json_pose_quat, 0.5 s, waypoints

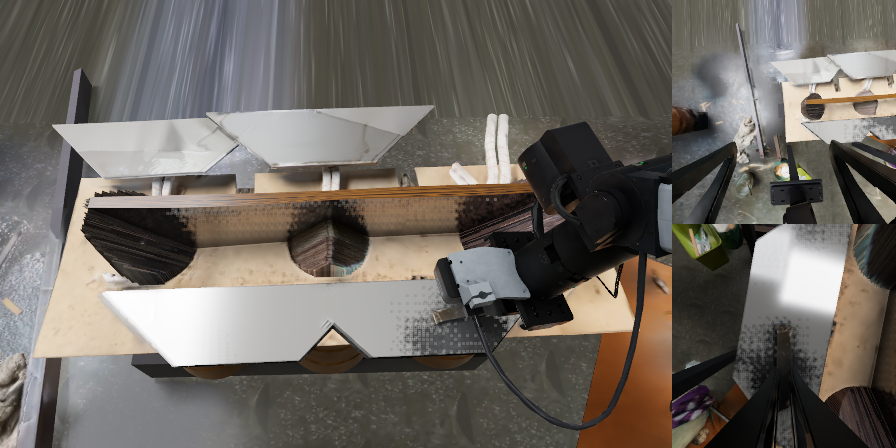R 241 -170 24, -4 40 -92, 98 21 4, 14. L 276 349 302, 45 -2 -89, -4 -100 0, 98. Camera 58 6 547, 49 -2 -87, -3 -100 1
{"right": {"position": [0.241, -0.170, 0.024], "rotation": [0.145, -0.612, -0.763, -0.146], "gripper": 0.014}, "left": {"position": [0.276, 0.349, 0.302], "rotation": [0.006, 0.973, -0.017, 0.230], "gripper": 0.098}}

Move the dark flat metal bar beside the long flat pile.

{"right": {"position": [0.219, -0.200, 0.070], "rotation": [0.132, -0.684, -0.700, -0.160], "gripper": 0.000}}
